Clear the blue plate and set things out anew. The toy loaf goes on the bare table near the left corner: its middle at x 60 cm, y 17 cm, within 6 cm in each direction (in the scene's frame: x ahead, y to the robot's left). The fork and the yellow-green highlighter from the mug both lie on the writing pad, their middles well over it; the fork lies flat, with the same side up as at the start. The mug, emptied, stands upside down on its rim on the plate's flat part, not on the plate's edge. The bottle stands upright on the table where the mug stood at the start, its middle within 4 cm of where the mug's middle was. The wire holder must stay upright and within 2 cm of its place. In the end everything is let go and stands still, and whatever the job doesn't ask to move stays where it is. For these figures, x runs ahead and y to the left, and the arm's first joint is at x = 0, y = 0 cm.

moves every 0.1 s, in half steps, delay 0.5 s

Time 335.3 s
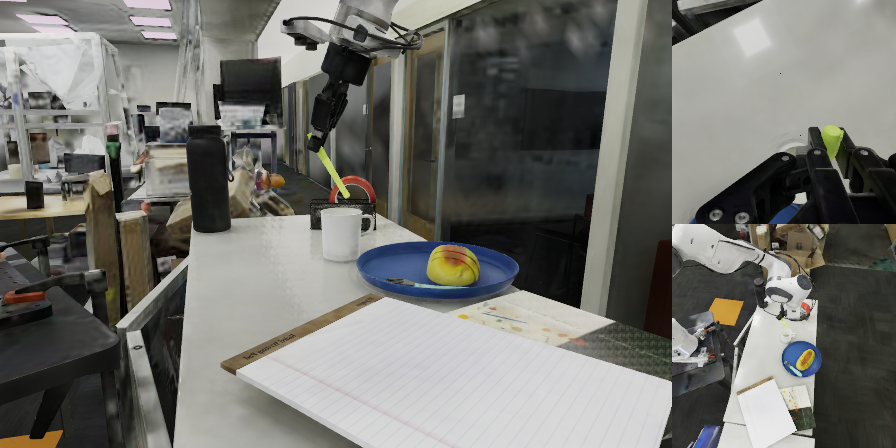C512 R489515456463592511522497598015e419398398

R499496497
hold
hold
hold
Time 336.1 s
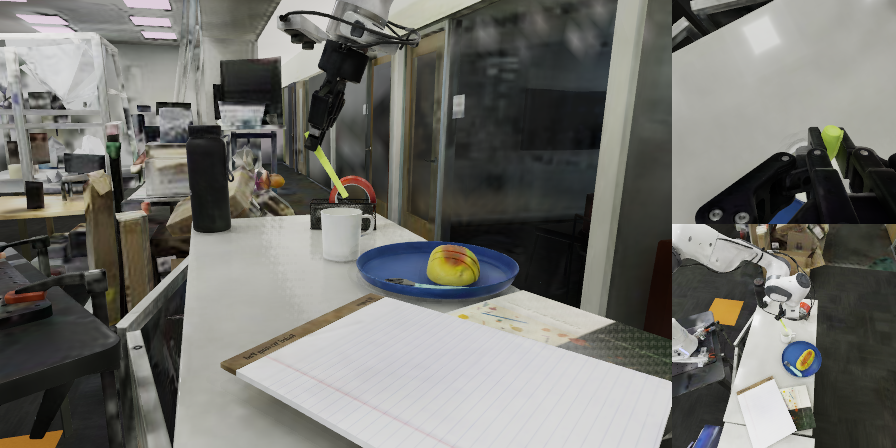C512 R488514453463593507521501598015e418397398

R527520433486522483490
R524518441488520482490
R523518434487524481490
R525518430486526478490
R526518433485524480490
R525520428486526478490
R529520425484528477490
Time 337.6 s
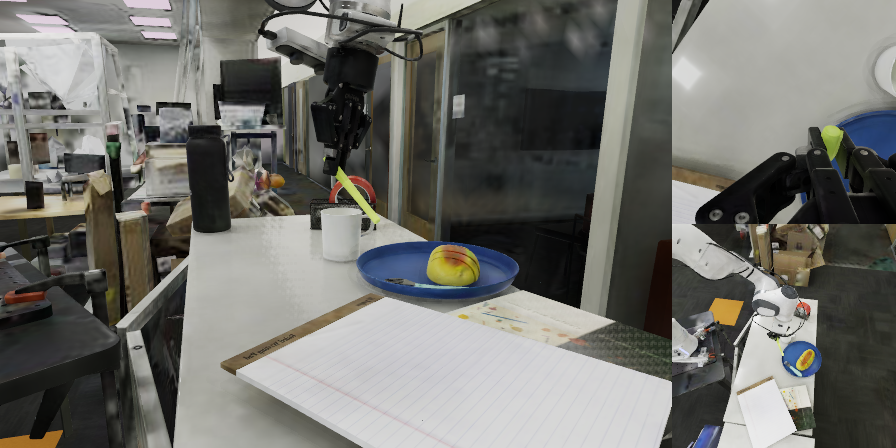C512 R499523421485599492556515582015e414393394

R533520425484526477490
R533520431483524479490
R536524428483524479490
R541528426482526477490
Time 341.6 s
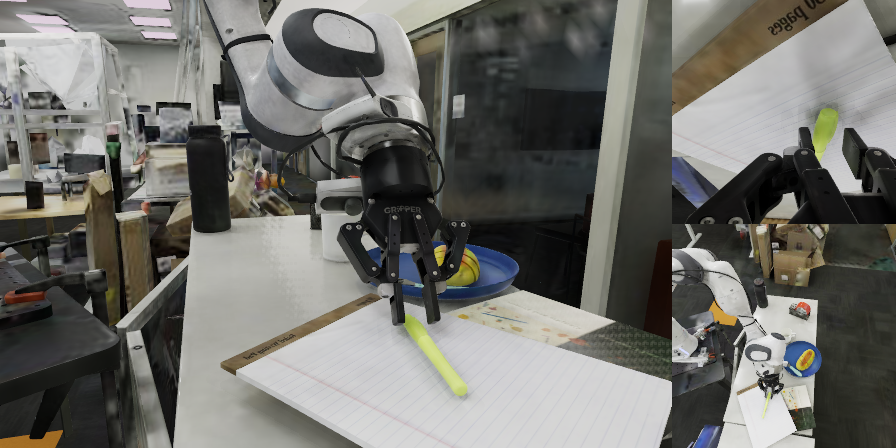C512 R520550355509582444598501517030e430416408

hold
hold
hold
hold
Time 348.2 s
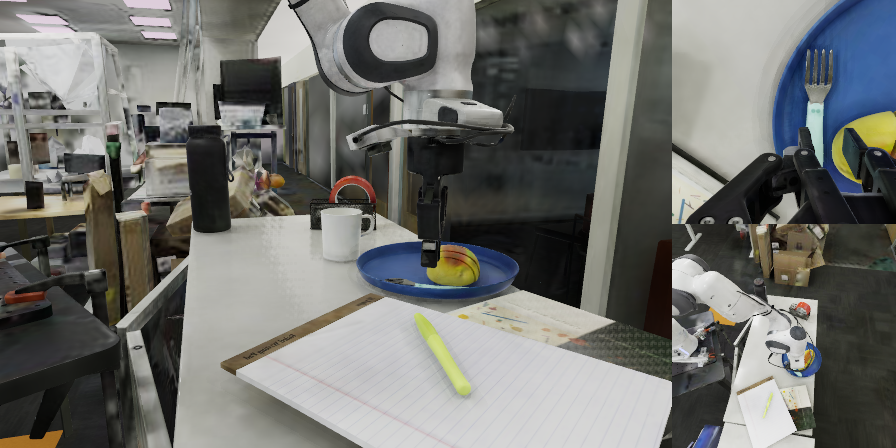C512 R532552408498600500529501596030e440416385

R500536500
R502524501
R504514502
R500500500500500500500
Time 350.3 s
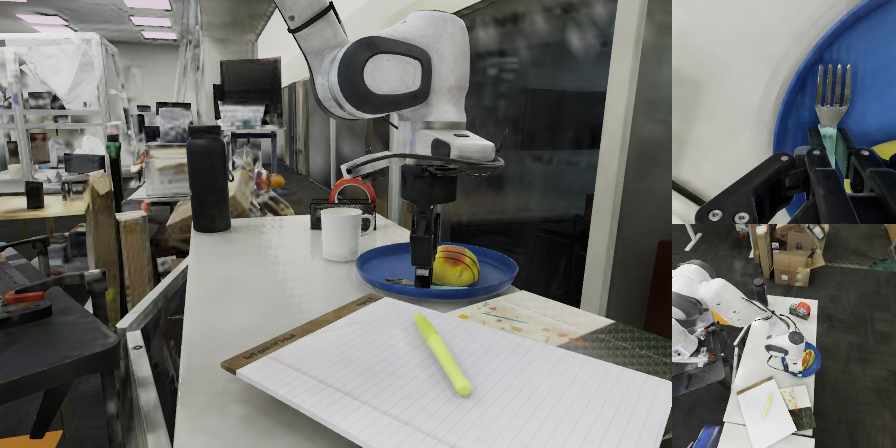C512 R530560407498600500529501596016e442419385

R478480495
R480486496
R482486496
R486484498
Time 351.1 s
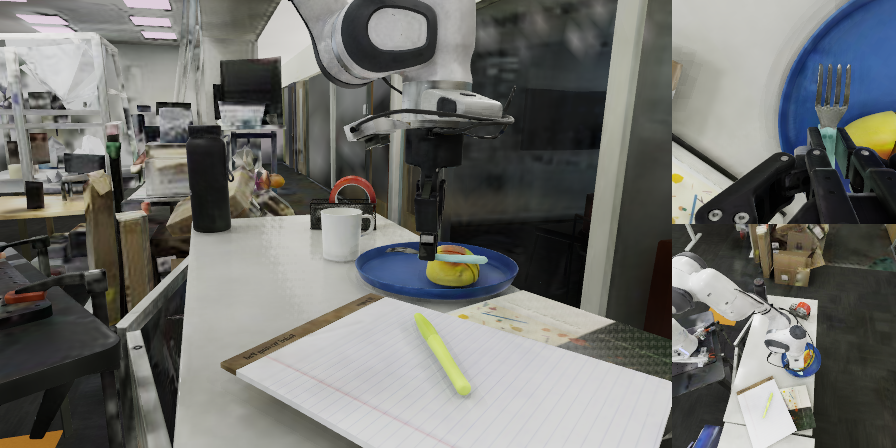C512 R530548406498600499530502595016e438413384

R504506502
R505506502
R505504502
R505504502
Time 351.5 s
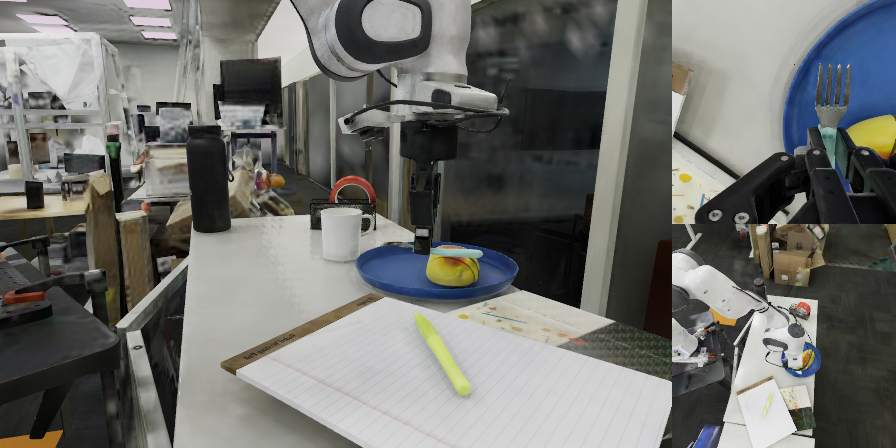C512 R529546406498600499529502596016e437411384

R505504502
R505504502
R505504504
R503504503
R503504503
R503504503
R503504503
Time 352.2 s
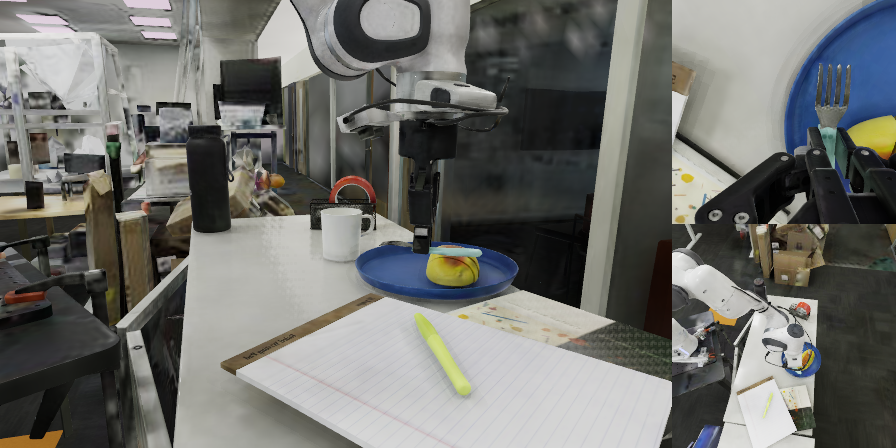C512 R529546406498600499529501596016e437410384

R503502503
R503500503
R504500502
R504500502
hold
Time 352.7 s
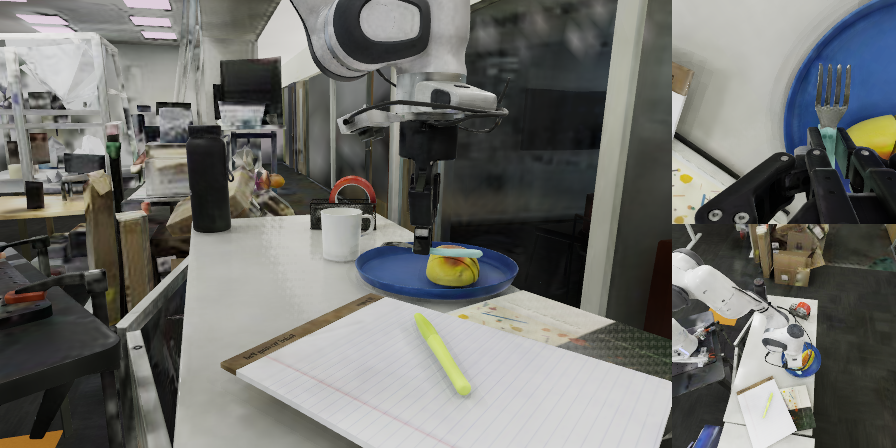C512 R529546406498600500529501596016e437411384

hold
hold
hold
hold
hold
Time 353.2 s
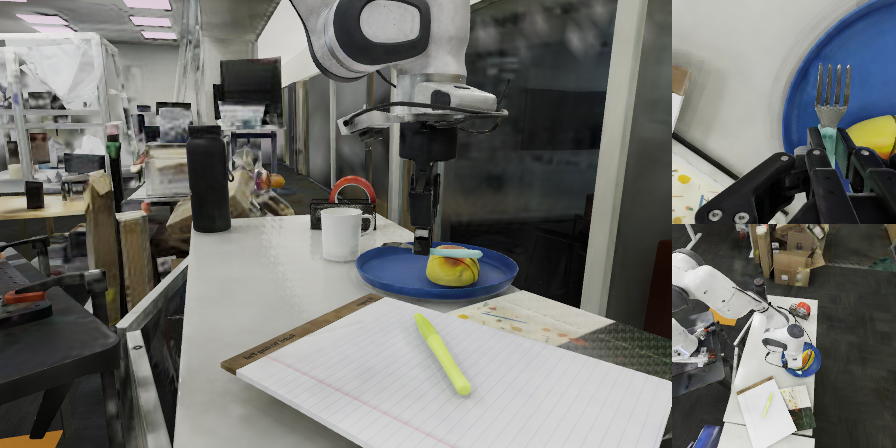C512 R529546406498600500529501596016e437411384

R493498486500504500490
R488498473500508500490
R476496446500518500490
R464494423500524500490
R457492415498526499490
R448484409498530499490
R443480411496532498490
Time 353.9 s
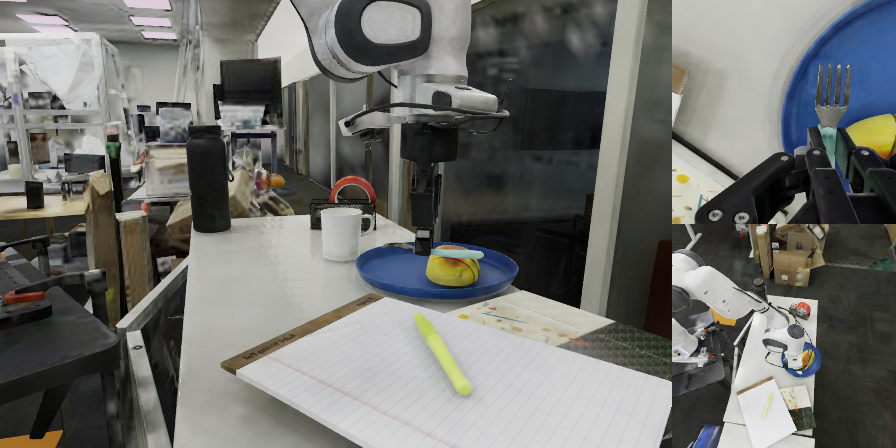C512 R530547406498600500530501595016e437411383

R439476411496534498490
R448478435497528497490
R446478434499528497490
R446478430499530497490
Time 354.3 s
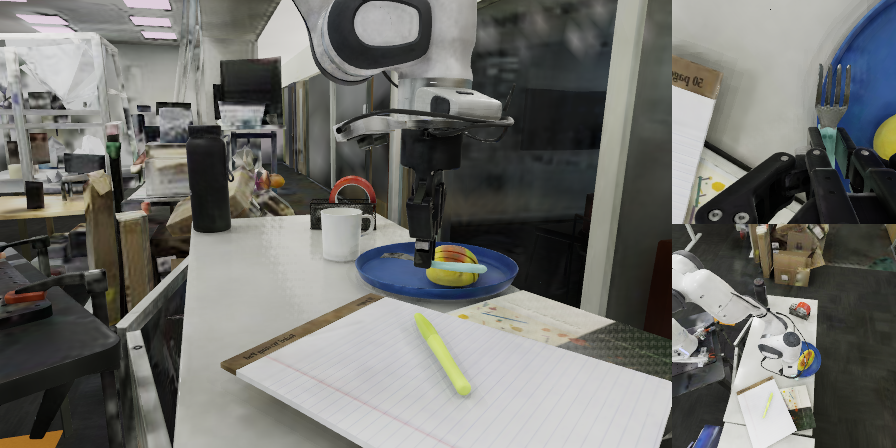C512 R527548394497600501539500592016e437409380

R442478418499534497490
R450480434498526499490
R449478432498528499490
R449478432499530497490
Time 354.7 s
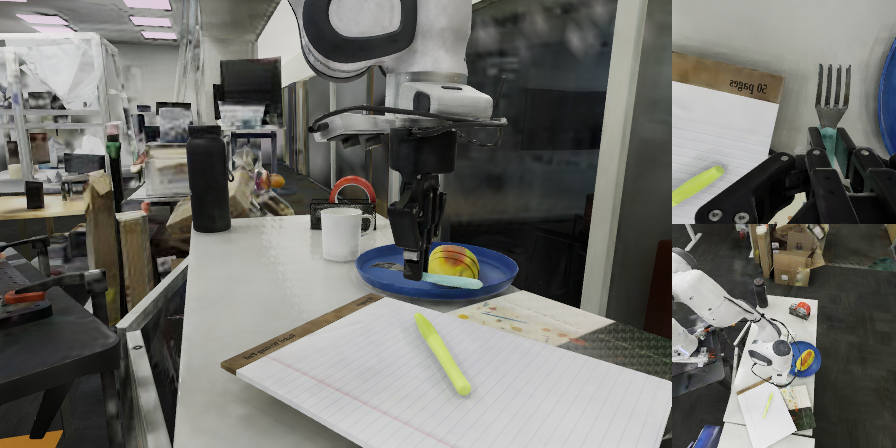C512 R522548383498600500551501586016e434406377

R445480421499532497490
R452480440499526497490
R450480434499528497490
R449480432499530497490
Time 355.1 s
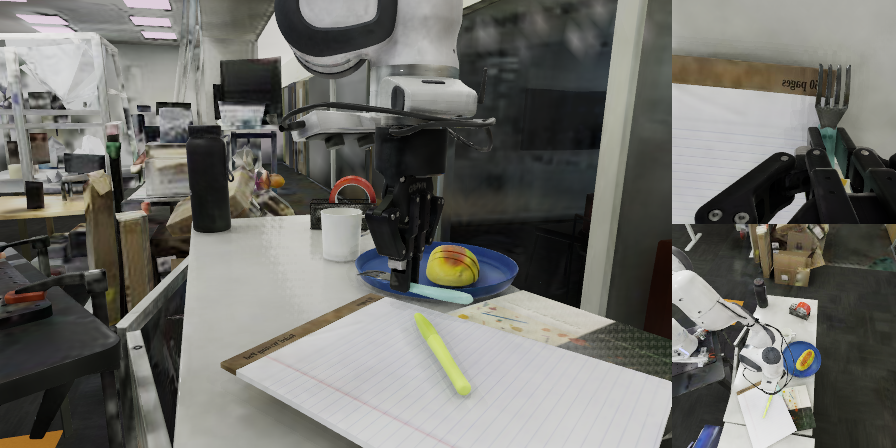C512 R518547372498600501561501579016e432403374

R447480426499532497490
R453480442498526499490
R457488448498524499490
R463496460499522497490
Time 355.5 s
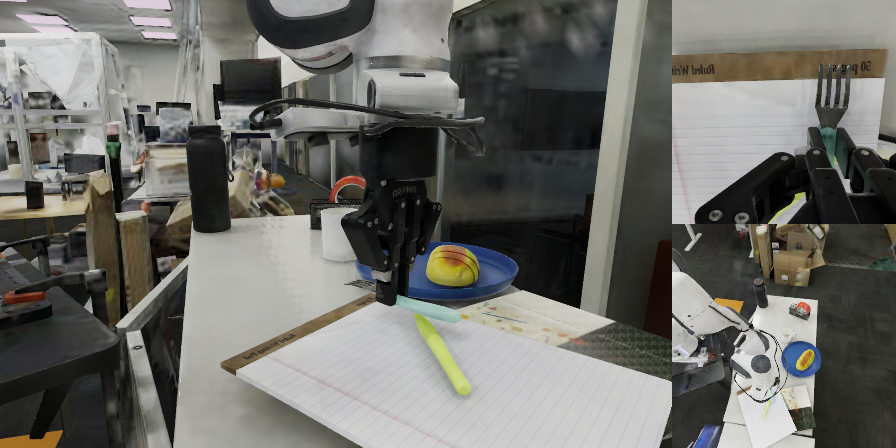C512 R513547361498600501570501572016e430400371

R465502465499520497490
R466504468499518497490
R473508477498514499490
R480510487498512499490
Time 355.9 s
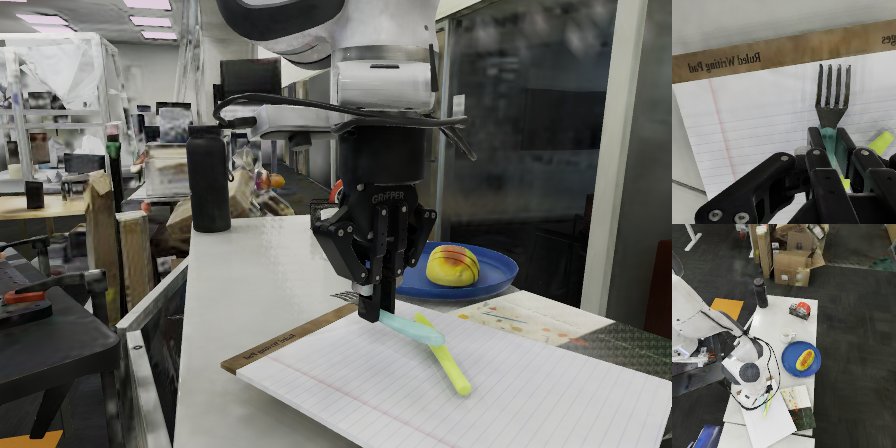C512 R508546351498600501578501563016e428399368

R485512494498510499490
R488514497498508499490
R490514498496506498490
R492514499496506498490
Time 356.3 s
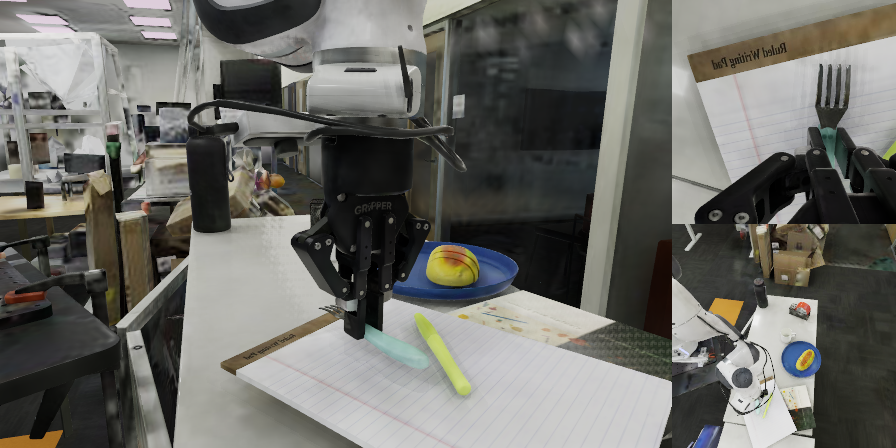C512 R505548345499600501582500558016e428399366

R492512499499506497490
R493510501499506497490
R493508501
R493506501498504499523
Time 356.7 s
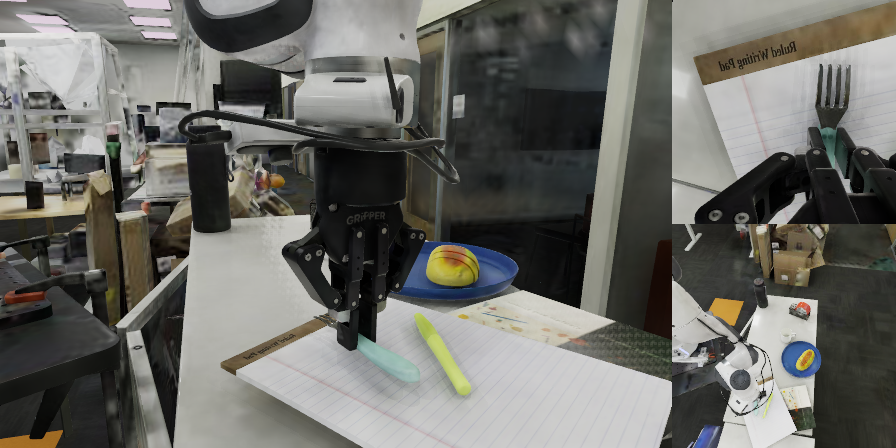C512 R504550345499600501582501557016e429399366

R493504501498504499523
R493502501498504499523
R493502501498504499514
R493502501498504499505
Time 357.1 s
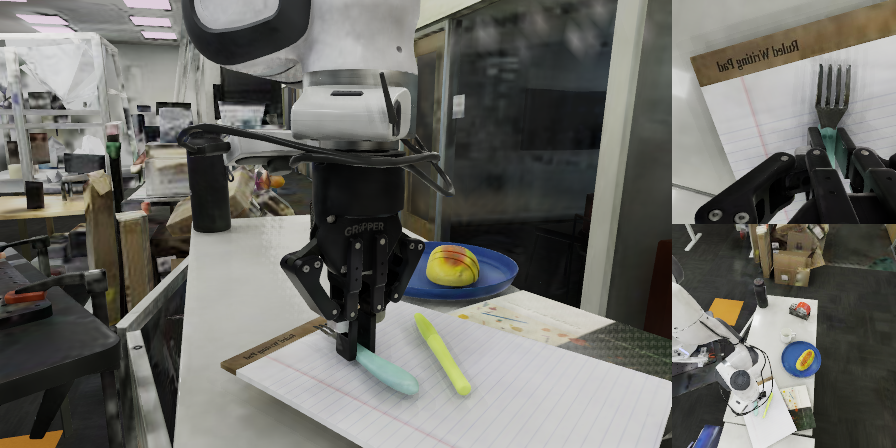C512 R504552344499600500583500556016e430400366

R495500502
R492500503
R492500503
R492500503
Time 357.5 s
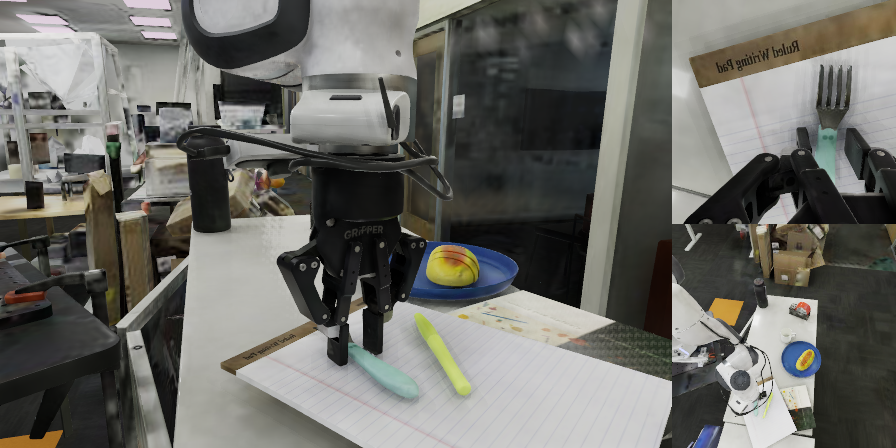C512 R504552344499600500583500556036e430401366

R492498503
R493498501
R493498501
R493498501
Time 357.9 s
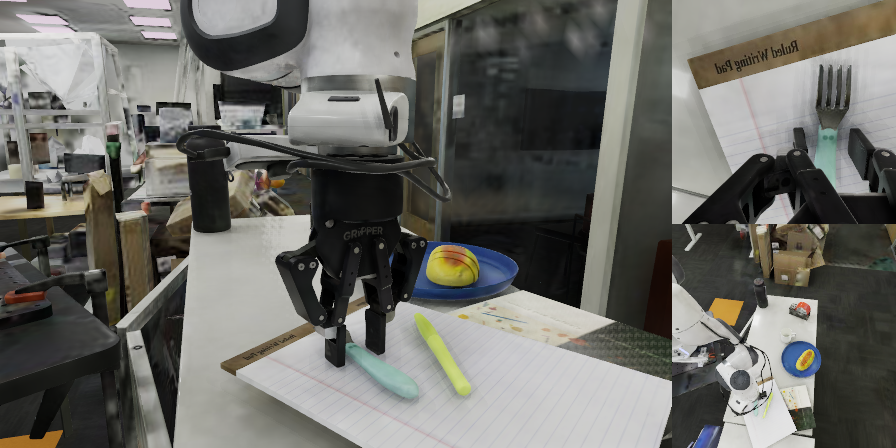C512 R504552344500600500584500555038e430401366

R495498502
R495498502
R496500500
hold
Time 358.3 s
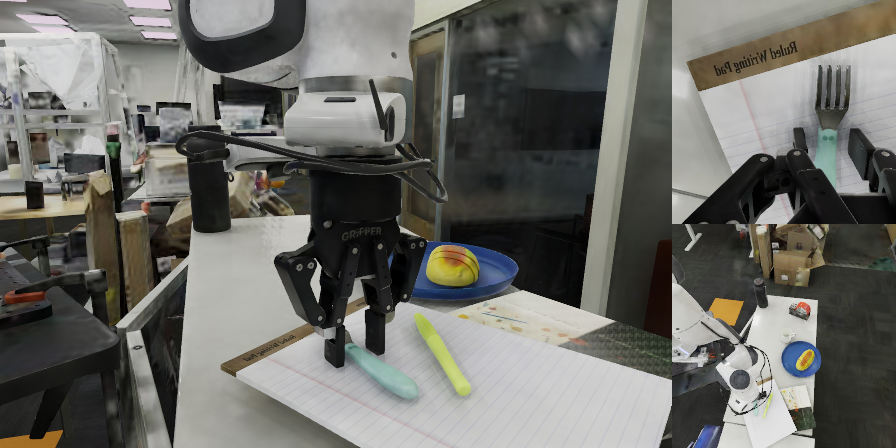C512 R504553344500600500584500554038e430401366

hold
hold
hold
R500482496502500501540
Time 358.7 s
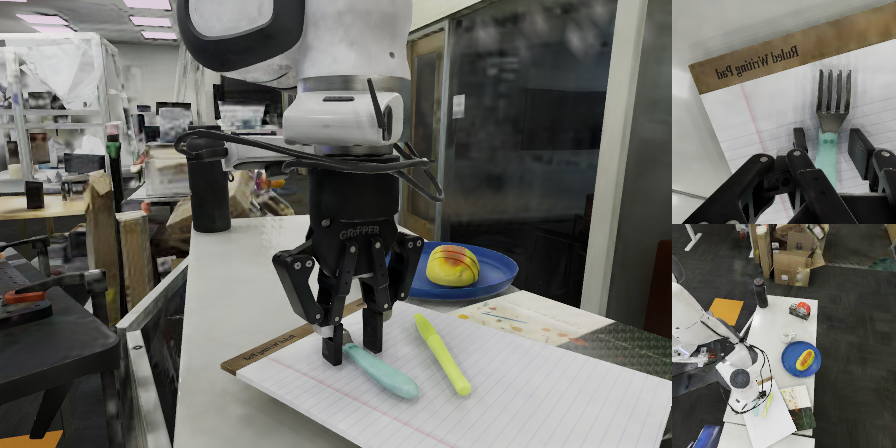C512 R504552345500600500584500555038e430400366

R500466496502500501540
R500426511499500497540
R500388529495498496538
R499394561492496492530
R494416587492494488521
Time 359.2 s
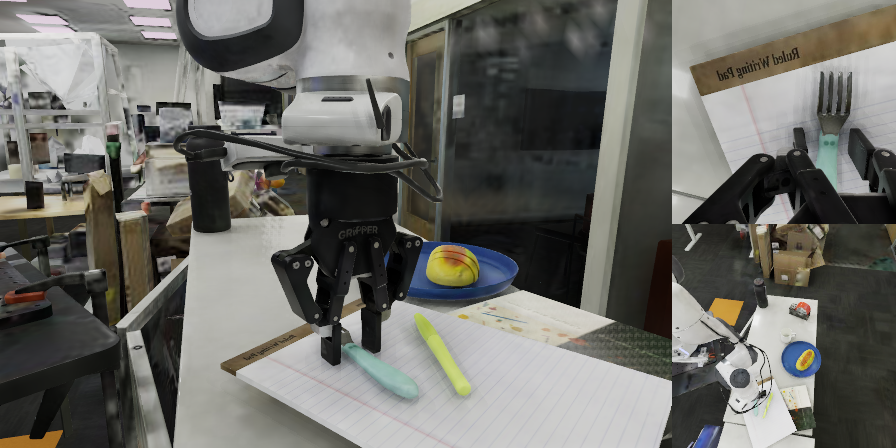C512 R503552345500600500584500555040e429400367

R487444599490492487511
R487468578492494488500
R494480572489494486500
R499484572488494484500
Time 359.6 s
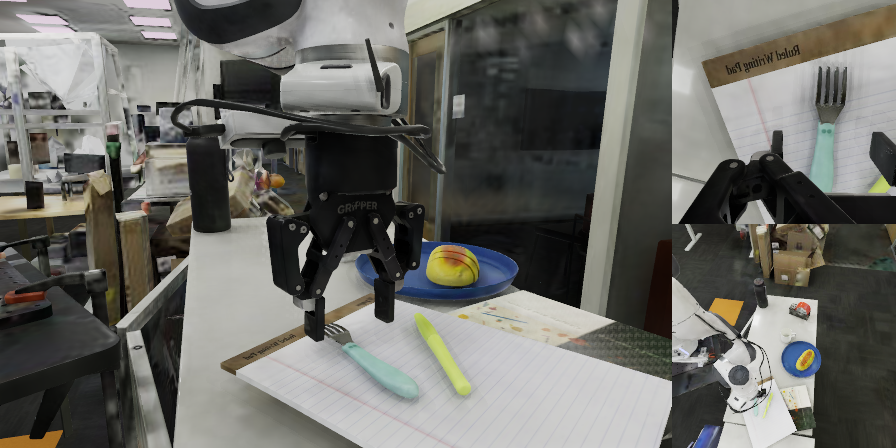C512 R503545346500600498583501555073e425396368

R504484580487492481500
R506484570492494483500
R506482575492494483500
R508480576490494483500
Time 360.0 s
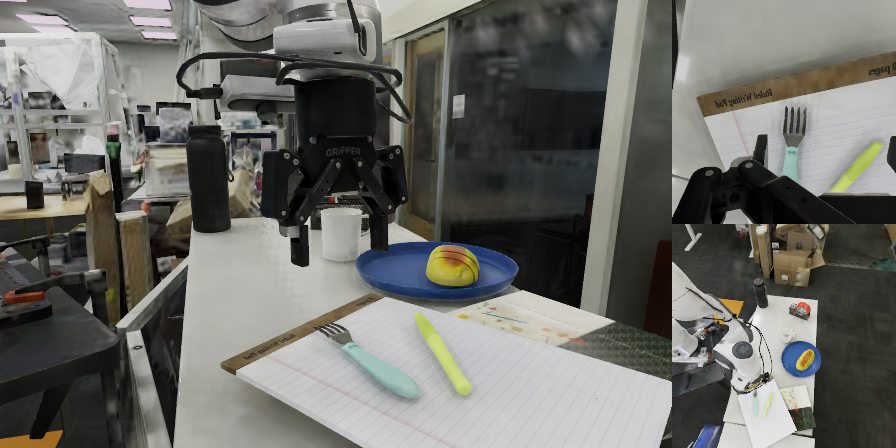C512 R501537360505600493581501558089e417390374

R508478585488492482500
R509480574492494483500
R509482578492492483500
R511482579492492483500
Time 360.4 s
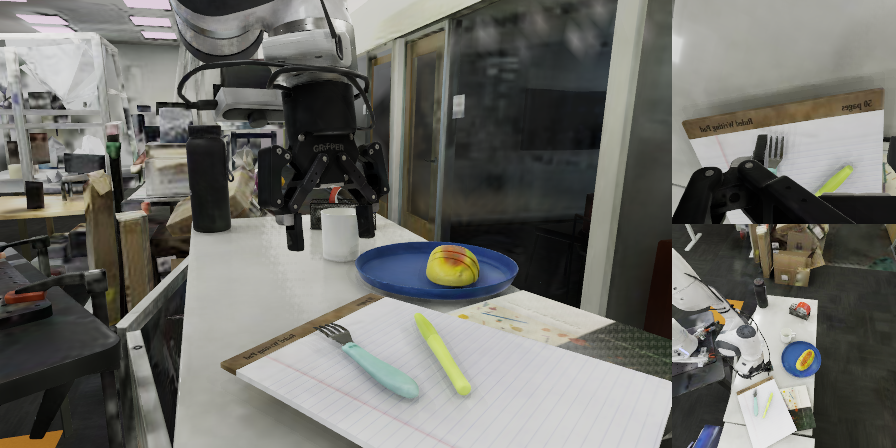C512 R499537373511598486579500562089e413389382

R512482586490492483500
R513486574491494485500
R514488576491494485500
R516490577487492485500
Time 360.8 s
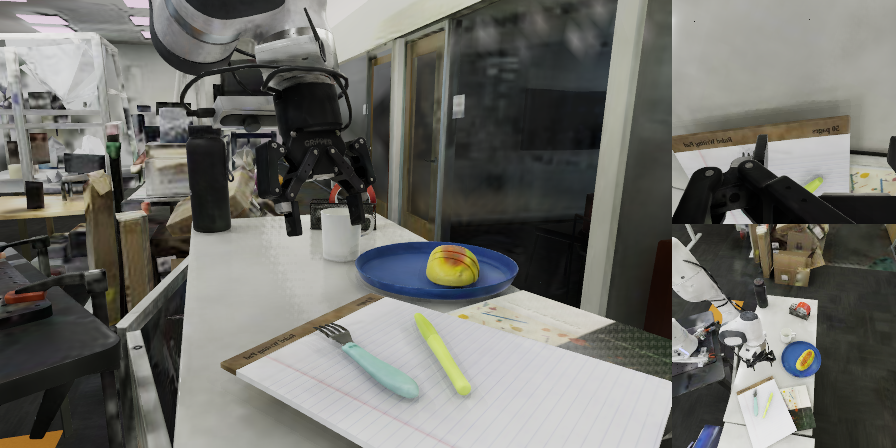C512 R498536385518596480576499565089e410389388

R517490584485492485500
R523490571487494485500
R528488576485494485500
R529486578483492484500
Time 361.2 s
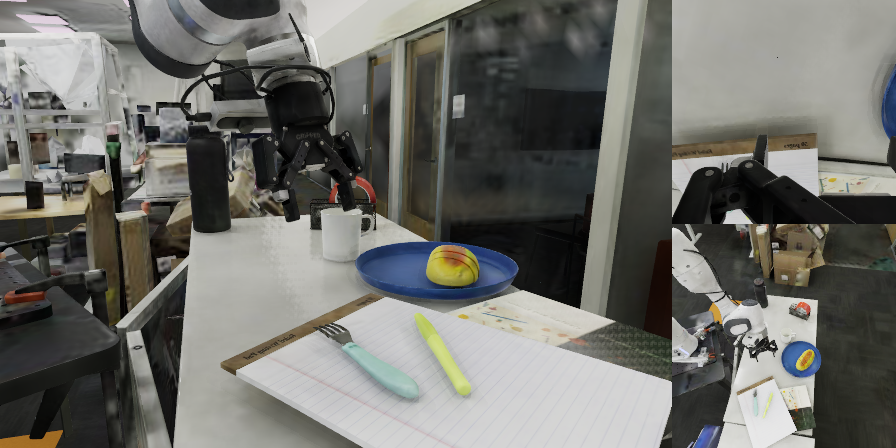C512 R496534397525594477573497568089e406389395

R529484587481492483500
R529486577485492485500
R529488583484492482500
R530490585484492482500
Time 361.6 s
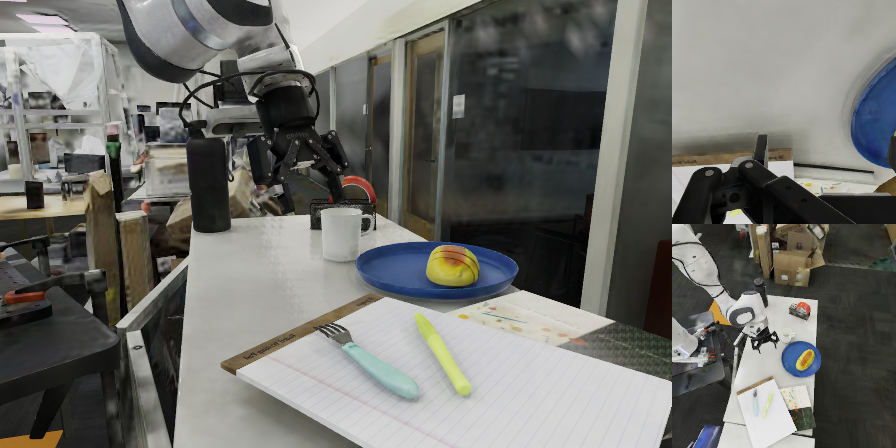C512 R493534408531591474571496571089e402389400

R528490594482492481500
R529490583485492485500
R526498588483492484500
R525504592484492482500
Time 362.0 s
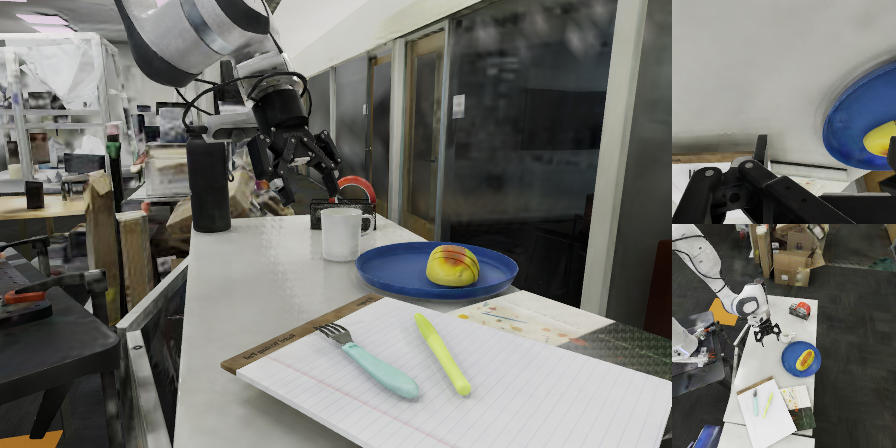C512 R492533420538587469567497574089e398392408

R523508600484492482500
R521510590485492485500
R521512586487492485500
R521514575488494488500
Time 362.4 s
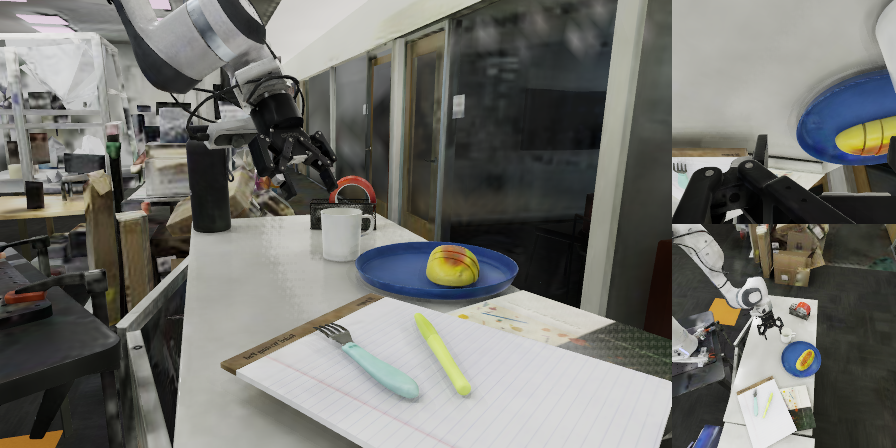C512 R492533431544582465565498576089e394395416

R521514566490494489500
R519514561491496491500
R518512554492496492500
R516510549494496493500
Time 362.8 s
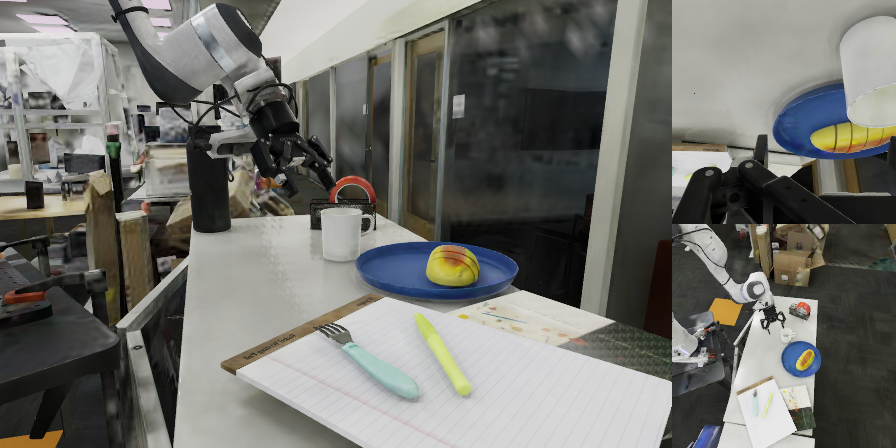C512 R492534443551577461562499579089e391400423

R513508541495498496500
R512508538
R510508537497498497500
R509510539
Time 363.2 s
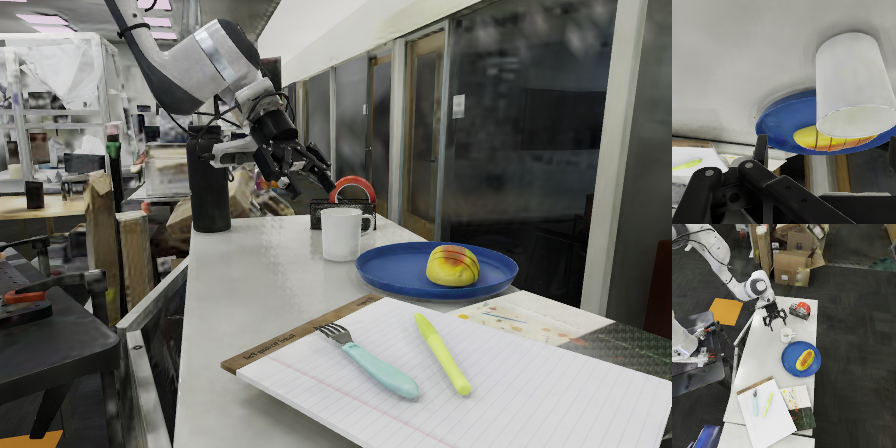C512 R492536449555573459560500580089e389405428

R506510540497498497500
R506510536
R507508529
R507506525
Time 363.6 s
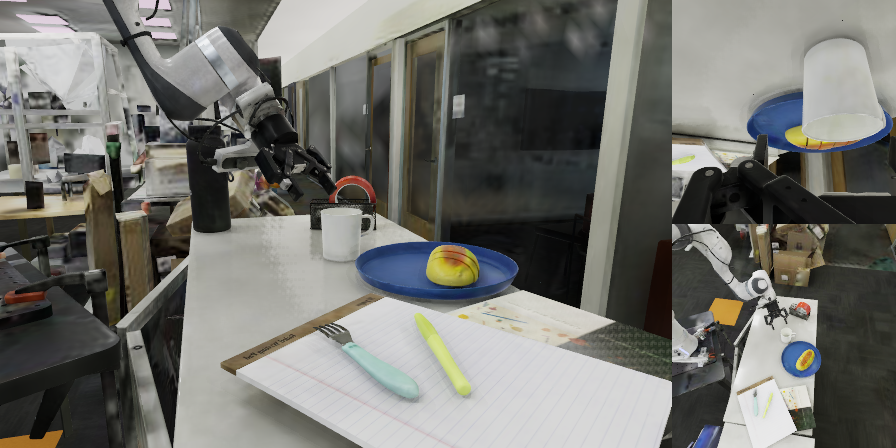C512 R493536452557571459558500581089e388407430

R507506523
R507504523
R505504522
R505506518
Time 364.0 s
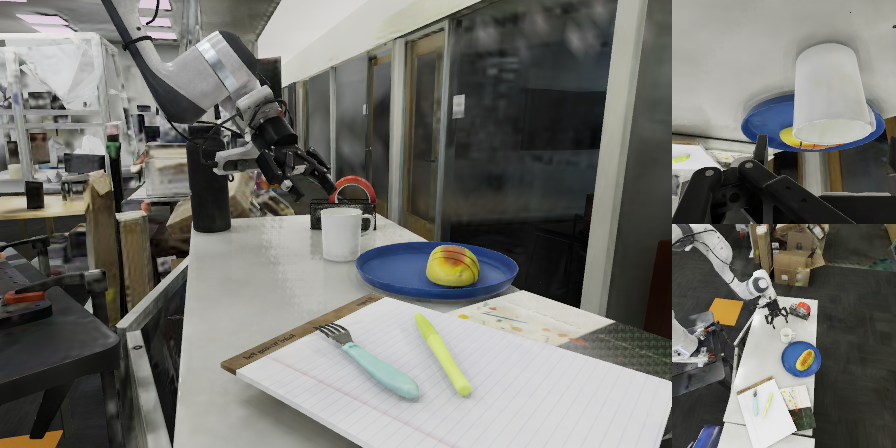C512 R493537454559570459558500582089e388409431

R503506512
R502506505
R503504499
hold
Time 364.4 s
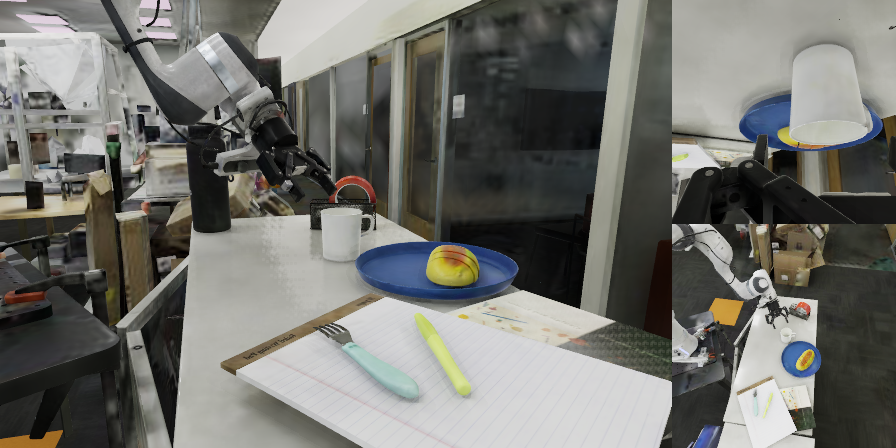C512 R493537455559569459557500582089e388410432

hold
hold
hold
R497498503
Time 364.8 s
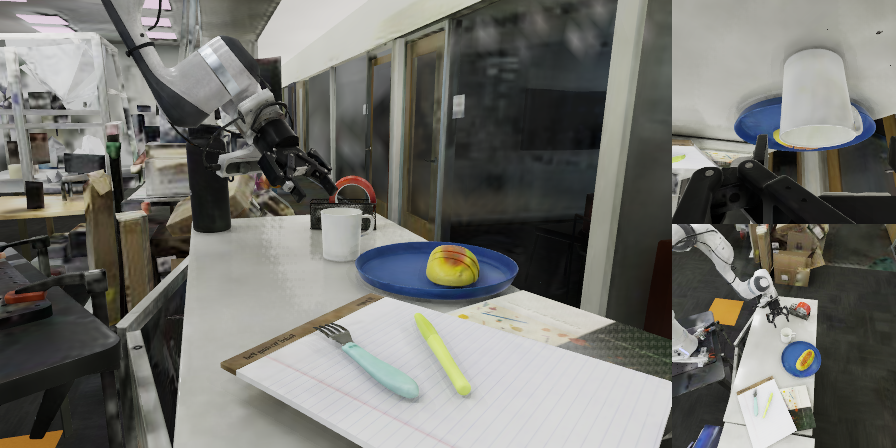C512 R494538457559569458558499581089e388411433

R497498503
hold
hold
hold
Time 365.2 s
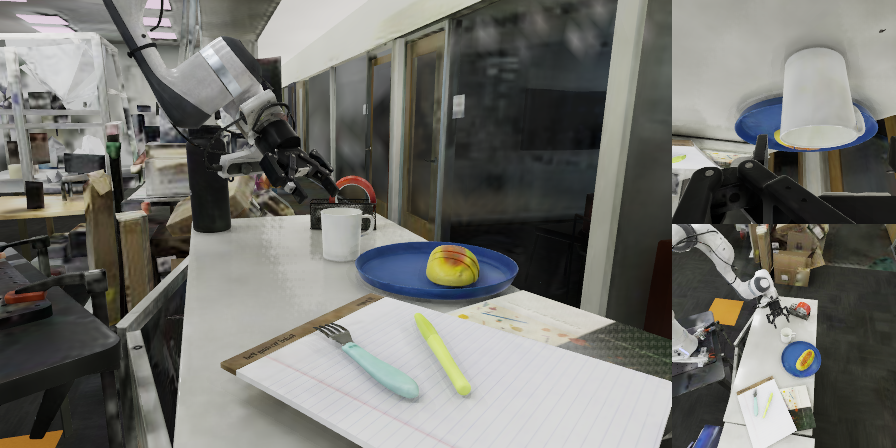C512 R494538457559569458558500581089e389411433

hold
hold
hold
hold
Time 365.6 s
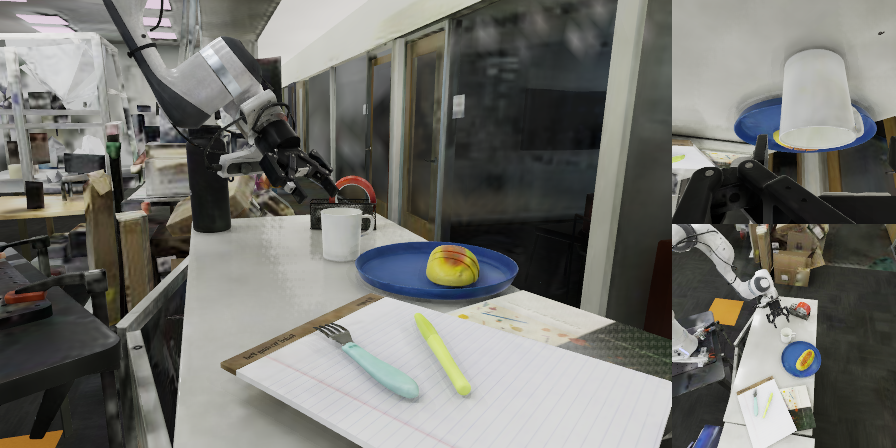C512 R494538457559569458558500582089e389411433

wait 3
R497500497
R504510491
R510520487
R518528484
R524536485
R528542486
R532546488
R533546490
R534546493
R537544497
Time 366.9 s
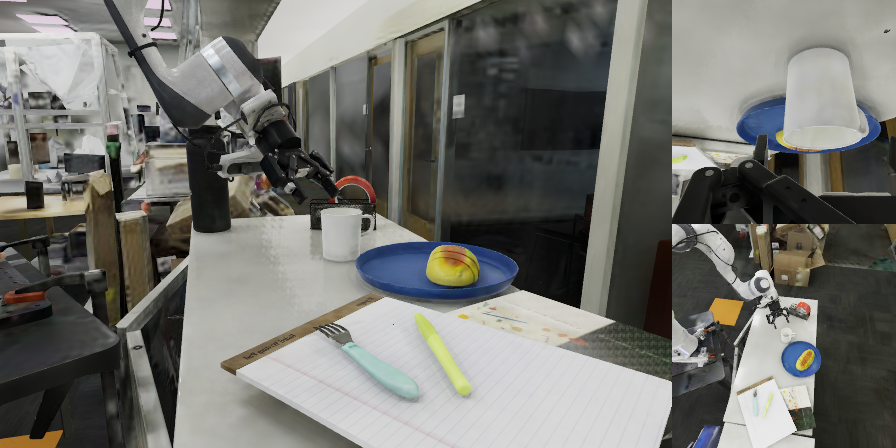C512 R495539455558570458559500581089e390411433

R538544497
R538546497
R539546496
R533538499
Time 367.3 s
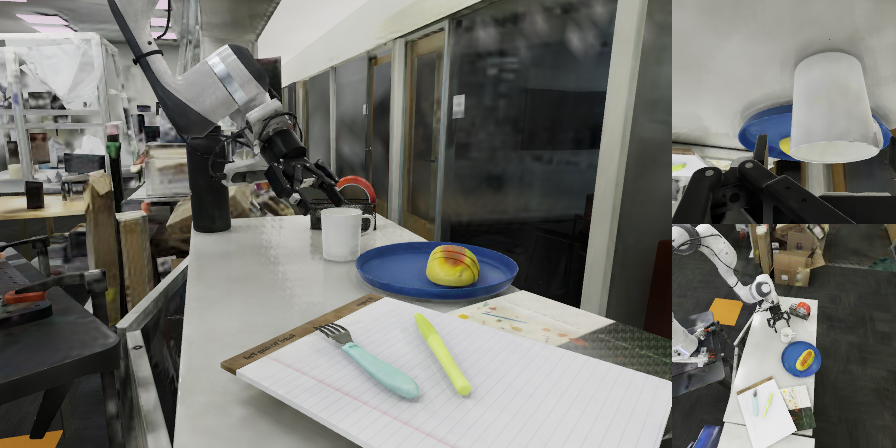C512 R497544452557571458559501581089e392414434

R526528505
R520520509
R515516511
R512514512500498496460
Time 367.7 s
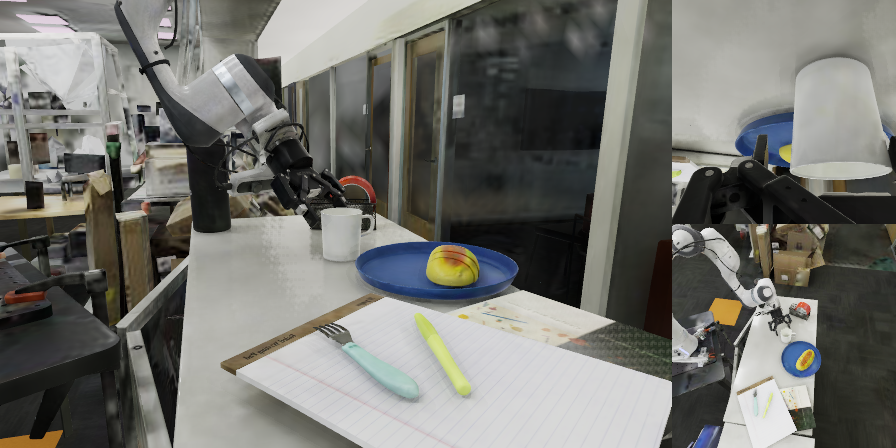C512 R500548449557571458559501581089e394417436

R512512512500498496460
R511512509500500496460
R508508506502500496460
R505508502502500496460
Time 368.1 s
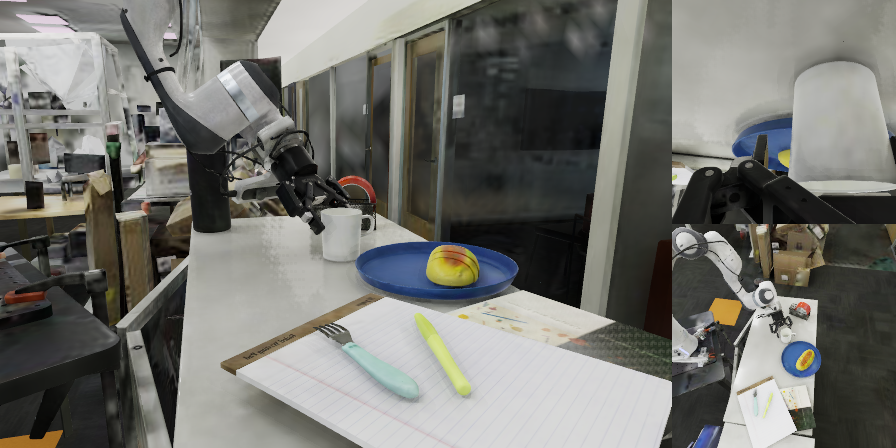C512 R502550449557570458558502581089e395420437

R504508500501500498460
R504494500501500498460
R504480500
R504452500
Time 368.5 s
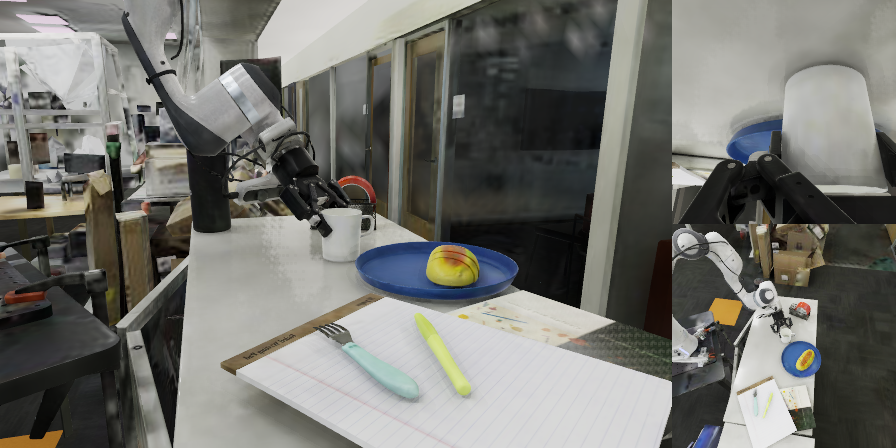C512 R503551450558570458558501582070e395420437

R504424500
R501418498
R494420493
R486442487
R481462483
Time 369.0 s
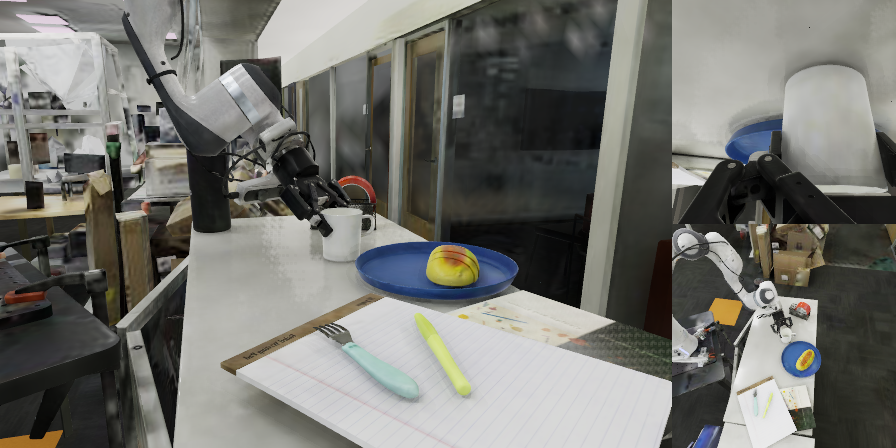C512 R503550450558570458558501582070e395420437

R482474481493500501490
R484480482493500501490
R489482486
R494486493
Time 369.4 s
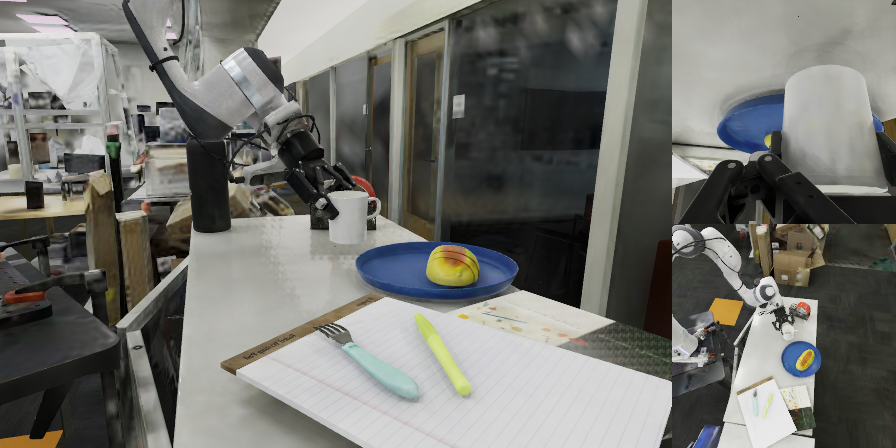C512 R505542452559570460558498581070e395416434

R497490497
R501494498
hold
hold
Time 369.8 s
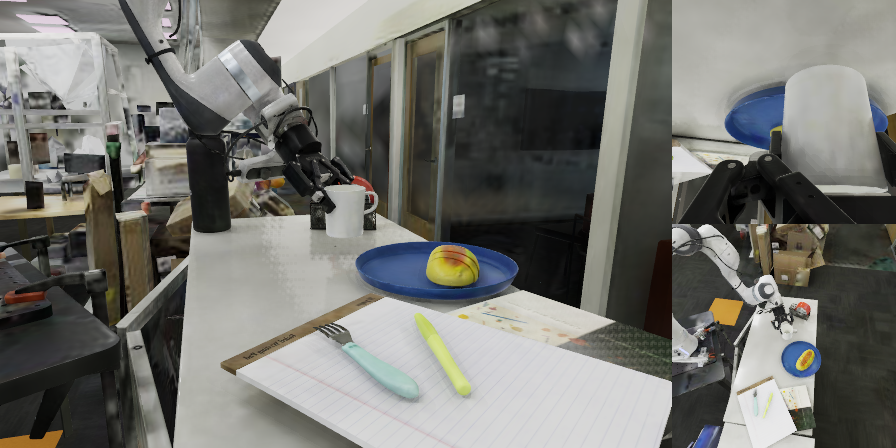C512 R503540451558570458558500581070e394414433

R504502502
R503502503
R503502503
R503502503
